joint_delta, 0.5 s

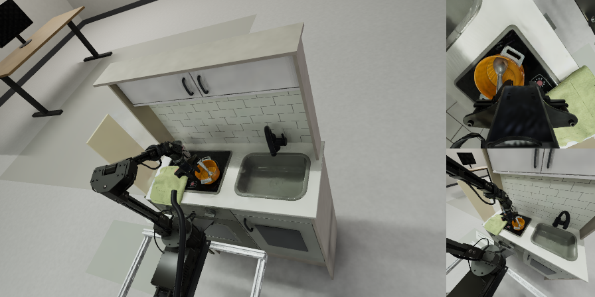R joints 15 -7 45 -5 48 149, 222 41 70, 7 -8 -99, -75 65 -11, 24. Camera -209 -498 754, 55 46 -70, 27 -89 -37

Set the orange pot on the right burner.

R494540526492431510501
